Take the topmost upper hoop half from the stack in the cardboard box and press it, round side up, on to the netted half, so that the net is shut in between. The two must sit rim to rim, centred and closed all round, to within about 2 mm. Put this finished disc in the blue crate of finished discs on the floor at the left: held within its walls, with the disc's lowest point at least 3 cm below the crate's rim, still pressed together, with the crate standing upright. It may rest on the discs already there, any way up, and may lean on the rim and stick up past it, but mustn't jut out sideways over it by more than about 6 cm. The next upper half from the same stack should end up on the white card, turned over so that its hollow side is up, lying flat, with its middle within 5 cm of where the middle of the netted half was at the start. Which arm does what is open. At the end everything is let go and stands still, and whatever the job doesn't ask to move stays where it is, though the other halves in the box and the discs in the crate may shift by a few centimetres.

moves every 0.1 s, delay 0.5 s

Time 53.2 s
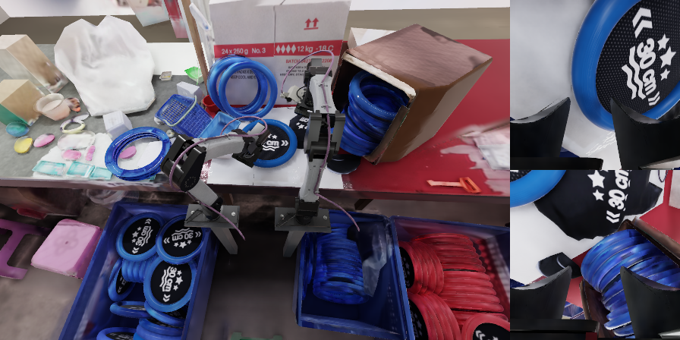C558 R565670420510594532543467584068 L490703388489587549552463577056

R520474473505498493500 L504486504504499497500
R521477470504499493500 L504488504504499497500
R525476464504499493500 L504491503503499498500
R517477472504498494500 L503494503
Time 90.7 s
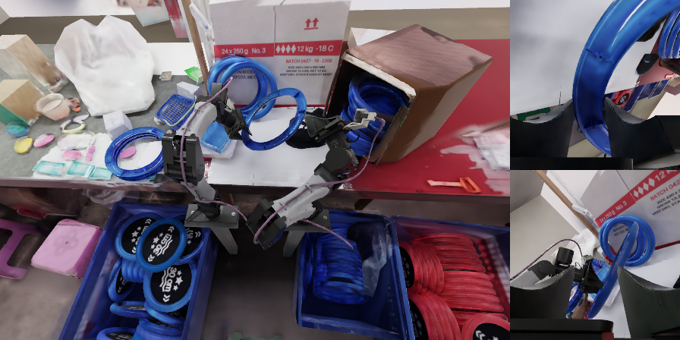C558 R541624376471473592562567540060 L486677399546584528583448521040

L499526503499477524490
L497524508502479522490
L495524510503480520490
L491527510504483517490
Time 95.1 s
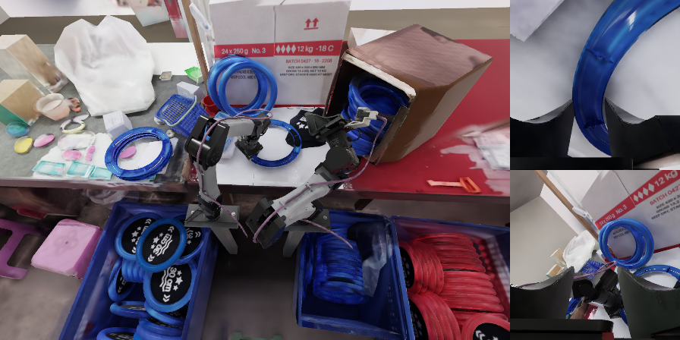C558 R541623376471472592564566540060 L487712397479594527574497567040

L500500500500500500519
hold
hold
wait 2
L500487500
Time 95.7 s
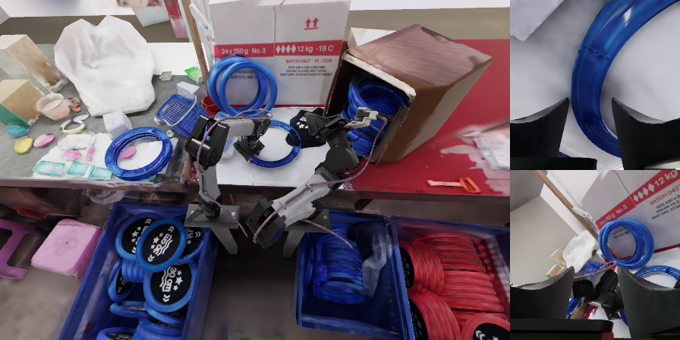C558 R541623376471472592564566540060 L487712397479594526574498567060

L500475500
L501461504
L504449509505500497500
L501439509506500496500
L498434508507500495500
L495432507507500495500
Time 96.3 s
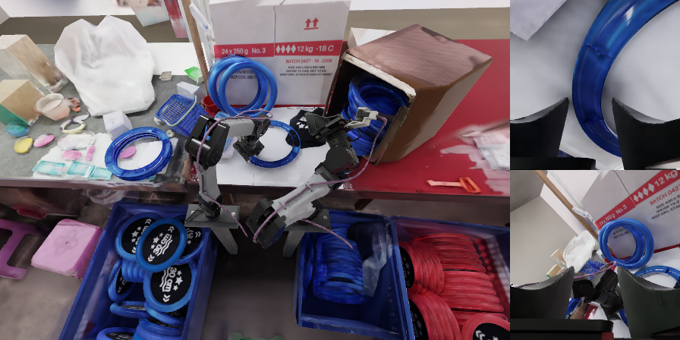C558 R541623376471472592564566540060 L485711394477595523574502567060

L493432506506501496500
L495452508506501496500
L498472508505501496500
L497486504503501498500
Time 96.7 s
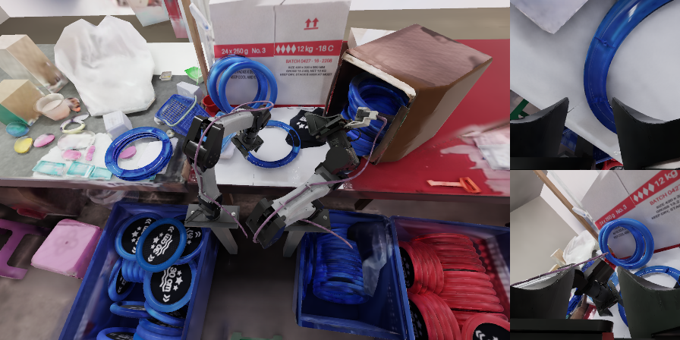C558 R541623376471472592564566540060 L485696394476595522574503567060

L497489504502500498500
L497489504503500498500
L498489505503500498500
L498491503503501498500
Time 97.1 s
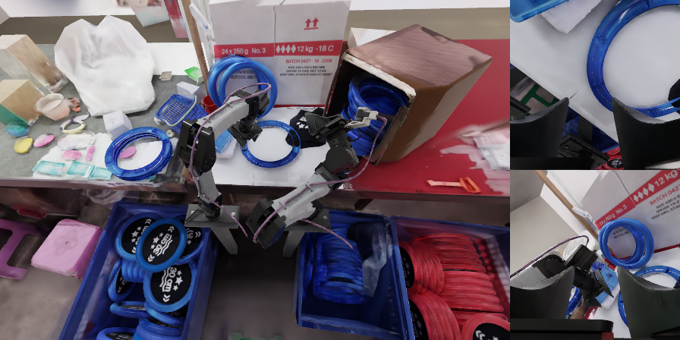C558 R541623376471472592564566540060 L484682395478594525574499567060

L499492502
L499495501
hold
hold
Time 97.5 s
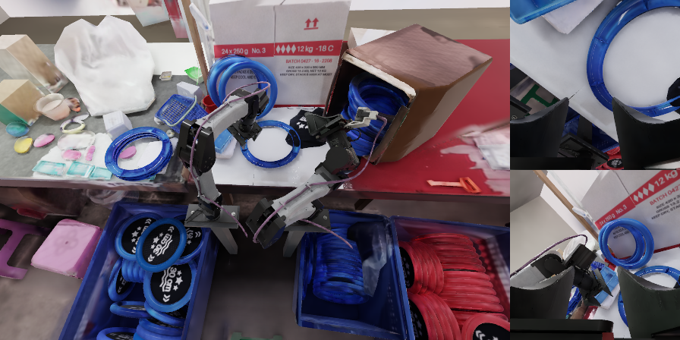C558 R541623376471472592564566540060 L483681395478594525574499567060

hold
hold
hold
hold
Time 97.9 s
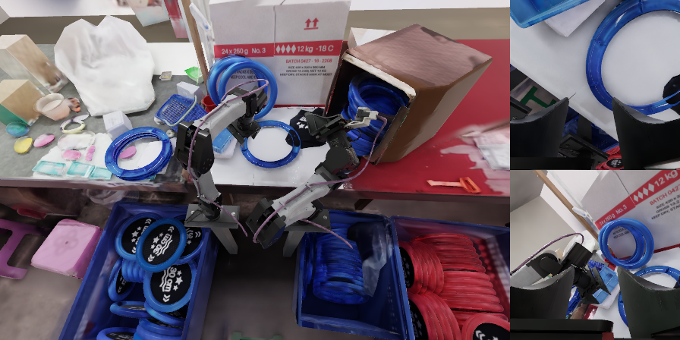C558 R541623376471472592564566540060 L483679395479594527575497567060

hold
hold
hold
hold
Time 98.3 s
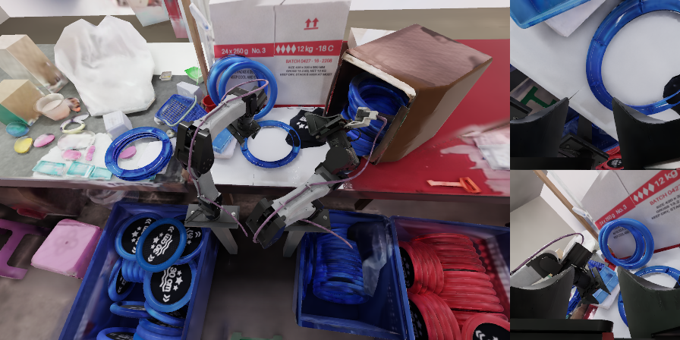C558 R541623376471472592564566540060 L483679395479594527575497566060

hold
hold
hold
hold
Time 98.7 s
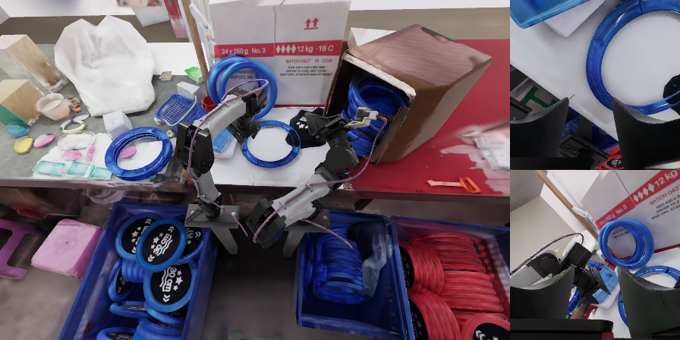C558 R541623376471472592564566540060 L483679395479594527575497566060

done
